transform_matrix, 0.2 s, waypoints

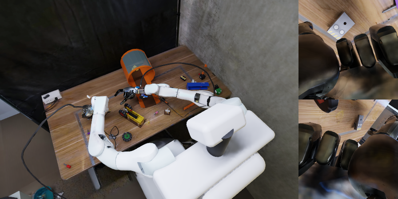R 602 161 150, -10 96 -27, -96 -2 29, 94, tips 23 -106 246, 22 -222 245, 32 -137 143, 51 -142 133, 63 -143 118. L 659 369 106, 30 -29 -91, 12 96 -26, 66, tips -49 129 237, -51 207 237, -17 148 143, 1 156 132, 19 160 122. Camera -127 333 1249, 48 -28 -83, -50 -86 0
right matrix: -0.270 -0.958 -0.101 0.602 -0.288 -0.020 0.957 0.161 -0.919 0.287 -0.271 0.150; gripper: 0.094; thumb: 0.023 -0.106 0.246; index: 0.022 -0.222 0.245; middle: 0.032 -0.137 0.143; ring: 0.051 -0.142 0.133; little: 0.063 -0.143 0.118
left matrix: -0.946 0.117 0.302 0.659 0.027 0.958 -0.286 0.369 -0.322 -0.262 -0.910 0.106; gripper: 0.066; thumb: -0.049 0.129 0.237; index: -0.051 0.207 0.237; middle: -0.017 0.148 0.143; ring: 0.001 0.156 0.132; little: 0.019 0.160 0.122

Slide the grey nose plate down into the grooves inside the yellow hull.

right matrix: -0.269 -0.958 -0.101 0.602 -0.288 -0.020 0.957 0.161 -0.919 0.286 -0.271 0.150
left matrix: -0.959 0.093 0.267 0.677 0.072 0.993 -0.088 0.395 -0.273 -0.066 -0.960 0.092; gripper: 0.067
